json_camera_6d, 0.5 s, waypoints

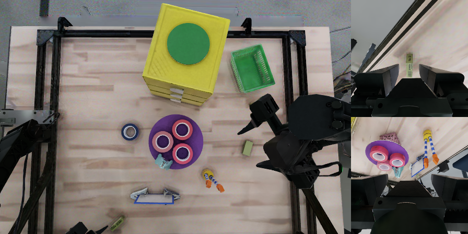R 174 70 433, -54 35 77, 50 87 -5, 78. L -219 382 624, 27 -18 95, -67 -74 5, 36. Camera 699, 2 -8 -100
{"right": {"position": [0.174, 0.070, 0.433], "rotation": [0.680, -0.355, 0.642, 0.497, 0.866, -0.048], "gripper": 0.078}, "left": {"position": [-0.219, 0.382, 0.624], "rotation": [-0.688, 0.651, 0.321, -0.674, -0.737, 0.048], "gripper": 0.036}}

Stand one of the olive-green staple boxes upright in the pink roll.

{"right": {"position": [0.174, 0.070, 0.433], "rotation": [0.681, -0.354, 0.641, 0.497, 0.866, -0.049], "gripper": 0.079}, "left": {"position": [-0.210, 0.377, 0.650], "rotation": [-0.682, 0.658, 0.320, -0.681, -0.730, 0.050], "gripper": 0.036}}
